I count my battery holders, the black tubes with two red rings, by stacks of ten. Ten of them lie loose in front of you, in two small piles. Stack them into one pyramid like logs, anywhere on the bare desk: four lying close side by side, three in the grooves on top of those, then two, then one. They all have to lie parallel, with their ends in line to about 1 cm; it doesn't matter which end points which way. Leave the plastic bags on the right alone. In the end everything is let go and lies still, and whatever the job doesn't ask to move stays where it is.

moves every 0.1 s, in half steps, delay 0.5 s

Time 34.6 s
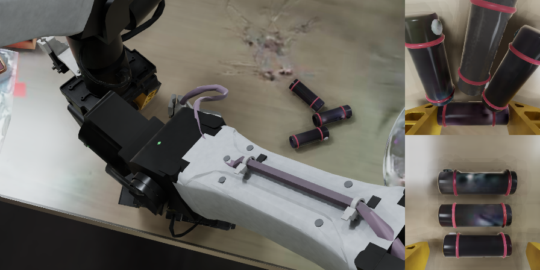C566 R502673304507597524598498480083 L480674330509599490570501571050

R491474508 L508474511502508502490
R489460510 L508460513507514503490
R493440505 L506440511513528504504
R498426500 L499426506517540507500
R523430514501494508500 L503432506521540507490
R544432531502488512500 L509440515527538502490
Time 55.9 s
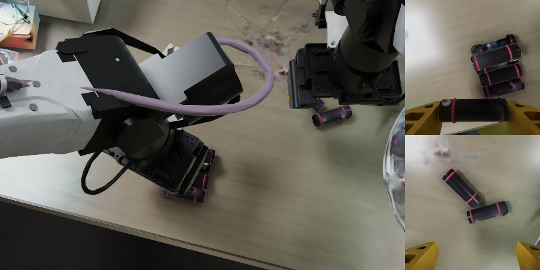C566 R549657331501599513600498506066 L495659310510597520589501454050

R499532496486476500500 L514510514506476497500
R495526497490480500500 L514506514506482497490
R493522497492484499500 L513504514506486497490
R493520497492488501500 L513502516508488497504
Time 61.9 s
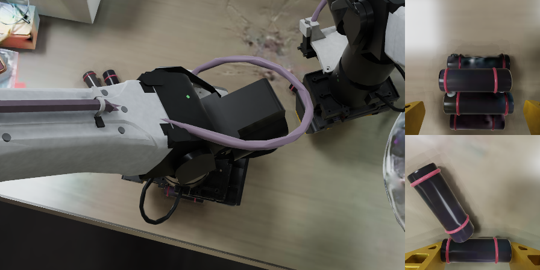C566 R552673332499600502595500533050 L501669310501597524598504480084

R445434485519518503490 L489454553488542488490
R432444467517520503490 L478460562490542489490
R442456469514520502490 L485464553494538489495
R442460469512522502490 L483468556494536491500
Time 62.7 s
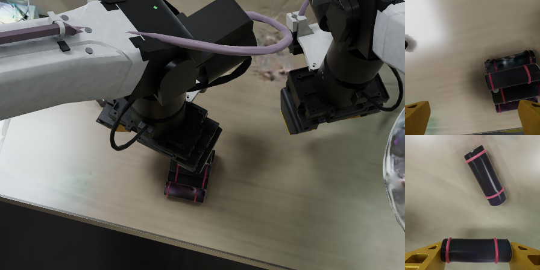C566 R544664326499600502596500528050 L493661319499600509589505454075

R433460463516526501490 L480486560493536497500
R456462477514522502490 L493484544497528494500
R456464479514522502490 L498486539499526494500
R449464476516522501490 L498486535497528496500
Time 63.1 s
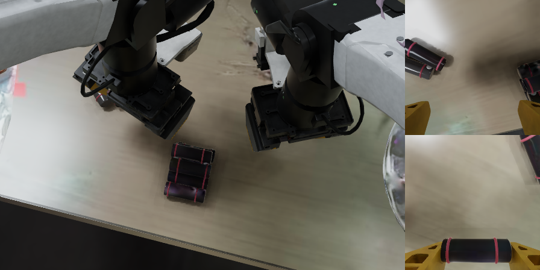C566 R531663319499600504598500521050 L484658329498600504581504441075

R440464471516524501490 L494486539497528496500
R431462465519524503490 L498496535496532499500
R432462469519528503490 L505504528496534501500
R448462482519526503490 L510504521498530500500
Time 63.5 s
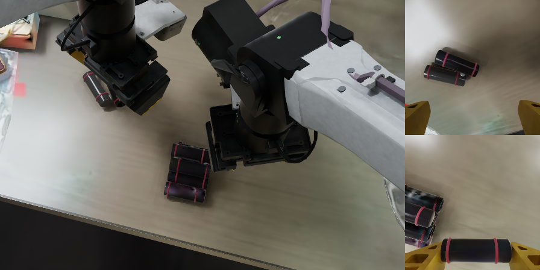C566 R521662312500600506599499515050 L478658336496600500572503431075

R452462492519528503490 L511508516498530502500
R457464497519528503490 L511506514499532504500
R468468501516524501490 L511502514500526502500
R481486505514524500490 L512506512500526502500
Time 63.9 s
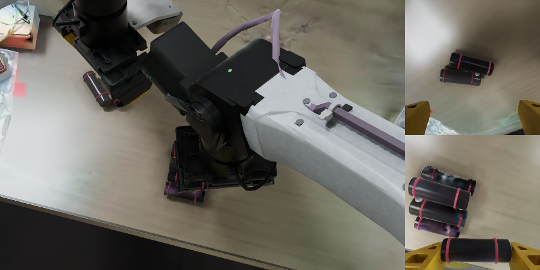C566 R510662304502600509600497508050 L476659340493600495562501422075

R490502512514526498490 L514508512500524502500
R497510517514526498490 L516506511502518500500
R497512517516524497490 L516500511504512499500
R502510514513520496490 L516492511506508497500
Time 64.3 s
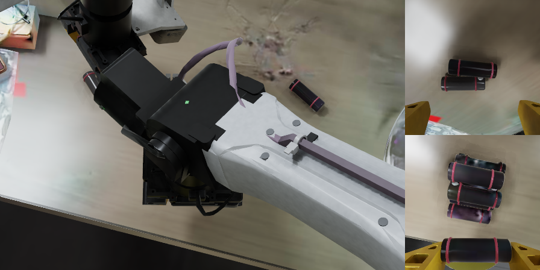C566 R502660301501599515600499499050 L475662340489599492551499414075

R508512511511516494490 L518490511505506495500
R508514513509514494490 L518492511505504495500
R509512515509512494490 L518492509505504495500
R509512515507512495490 L517492507503502495500
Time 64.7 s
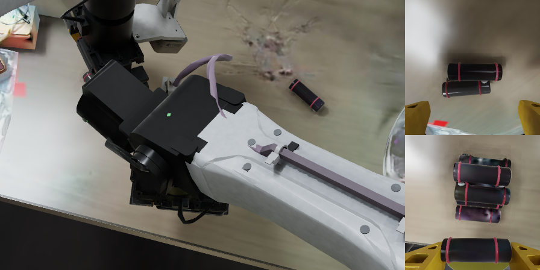C566 R501661302502598518599499490050 L474665340486599491545499411075

R508508513507510495490 L513494504
R508502509508508497490 L509496503
R507498507508506497490 L504500499
R507496507506506497490
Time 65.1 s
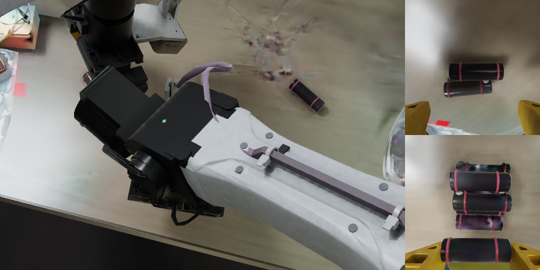C566 R501664303504598521599499484050 L474664341485599492543499410075

R506494509506504497490
R506492509508504497490
R503494508506504497490
R503494506
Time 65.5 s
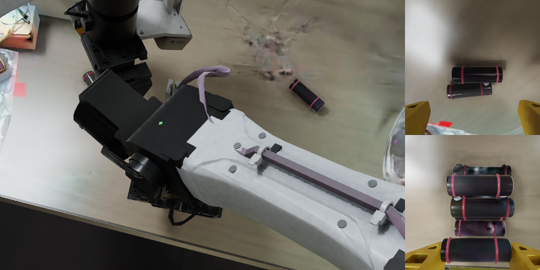C566 R501666303505598521598499481050 L476663342487599494542500409075

R501494504
R500494502
R498496502
R498496500
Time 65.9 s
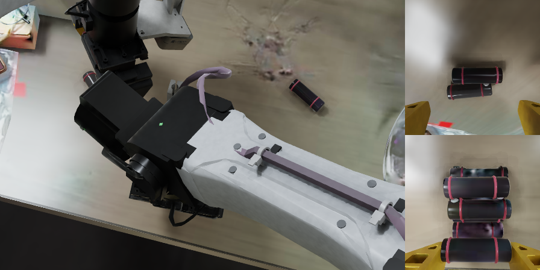C566 R502665304507597523598498480050 L476663342487599494542500409075

R498496500
R496496501
R496496501
R496496503
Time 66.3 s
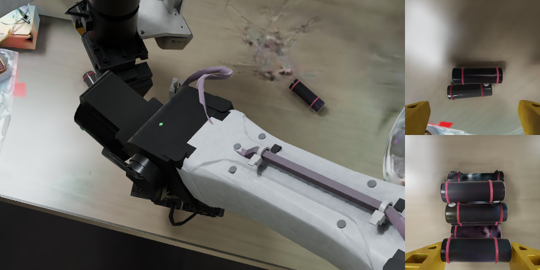C566 R502665304508597524598498479050 L476663342487599494542500409075

R496496503
R498498500
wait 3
R500506500500496500490 L501510496
R502512500 L503520491
R504518499 L500528490
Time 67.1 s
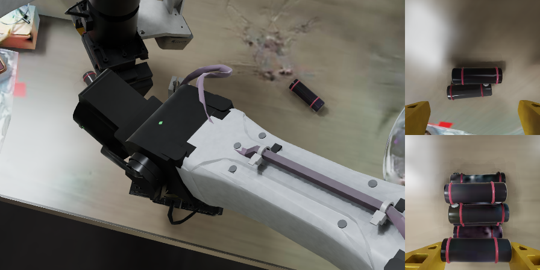C566 R502665305507597524598498479050 L476663342487599494542500409075

R504522497498494500490 L493536483
R508526497498494498490 L489538484495498505500
R509528494495494497490 L489538484495496505500
R509524494495496497490 L489530484495496505500
R511524494495496497490 L487528484495498505500
R512524496495496497490 L489526486
R512524496495498497490 L489526486497498505500
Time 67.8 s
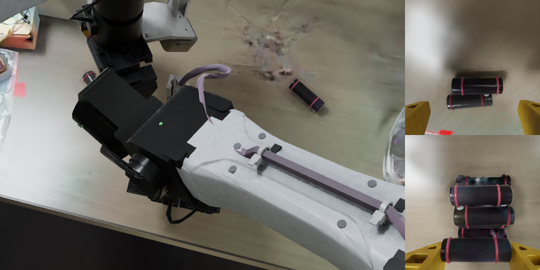C566 R501665306505597525598500479050 L478666342488599496542501409075

R512524498495498497490 L490528488497498505500
R512524498495498497490 L490530488495498505500
R514524500495498495490 L488530488495498505500
R512524498495498495490 L488524488495498505500
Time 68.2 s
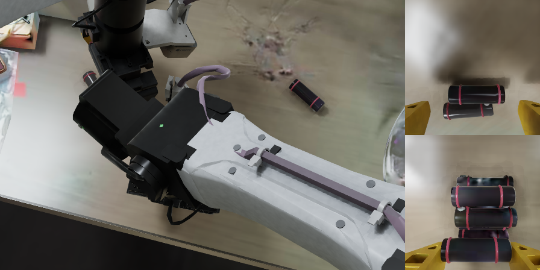C566 R501666306505596526598500481050 L478669342488599496542501409075

R512522498495498497490 L488518488497498505500
R512520498 L488514488
R512518498 L488514488
R509516494 L487514486497498505500
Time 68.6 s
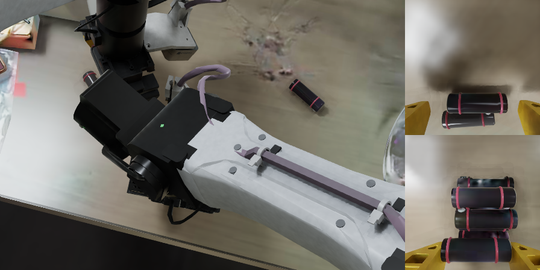C566 R501666306505596526598500481050 L478672342488599496542501409075

R505512495 L487512486497498505500
R501508496 L490508489
R500506498 L493504495
hold
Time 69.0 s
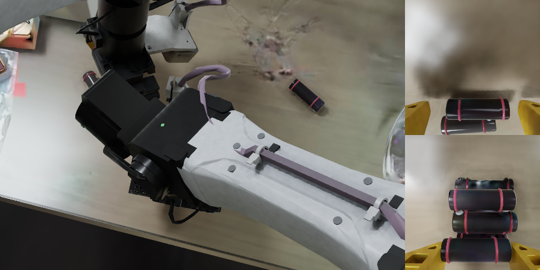C566 R501667306505597525598500481050 L478672342488599496542501409075

hold
hold
hold
hold
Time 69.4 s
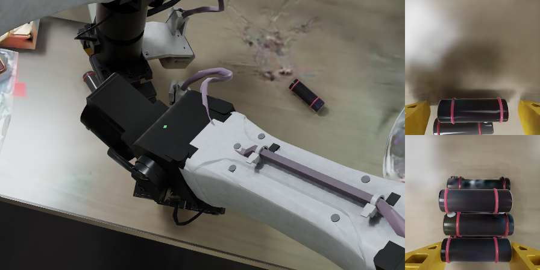C566 R502669306506597524598498482050 L477674341487599494543500410075

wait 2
L500496502
L500496502
L500496502
R500500500500500500534 L500496502500500500468
R500500500500500500534 L500496502500500500468
R500500500500500500520 L500496502500500500485
L503496504502500500493
L503498504502500498493
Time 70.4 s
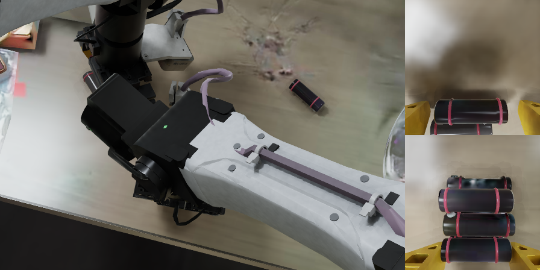C566 R502669306506597524598498482050 L477674340486599493543500410075

L501498504500500498493
R496494503 L503492506
R495490505 L506488509
R491476508 L511474514503492495490
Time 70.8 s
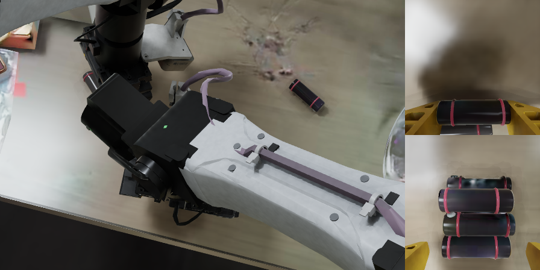C566 R502669306506597524598498482083 L477674340486599493543500410050

R488458510 L511466514505486493490
R484432515 L508448513506472489504
R484418515505500503500 L508430511510460484500
R509432531503508506500 L514428510513460480490
R533450549501514508500 L514434510515460479490
R556466557499518506491 L513452504511466484504
R561466561499514506491 L510468496506470487500
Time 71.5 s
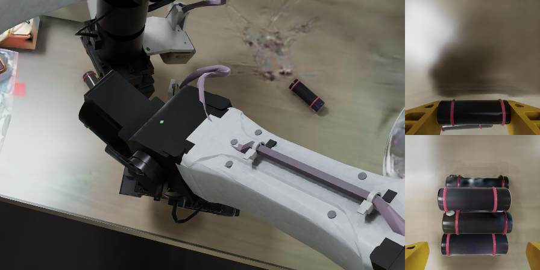C566 R502667306508597522598496482083 L477672341487599493545500411050

R556466557501510506495 L509476490504474489490
R535468541501504506500 L508482488502482489490
R535468541501504506500 L509484482503482491504
R540470544501504506500 L512486478505482491500
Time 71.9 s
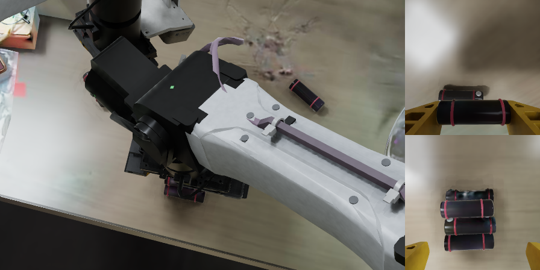C566 R506661310509597520597496476081 L479663341493600497559502419050

R552472556501508506500 L518484473505482491490
R542476546501506504500 L518486475503486491490
R542480544499506504500 L521486470503484491504
R544482545497506505500 L526486461505480491500
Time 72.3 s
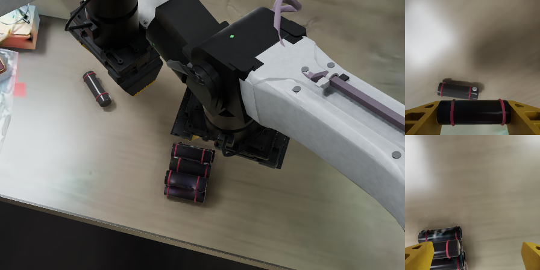C566 R518660319510598517595496468075 L479660341497600500569502428050

R547482549497508505500 L527486457505480491490
R551482552497512505500 L537484445506478489490
R547482551497514507500 L542484436507474491504
R528484536499508506500 L530488450503478493500
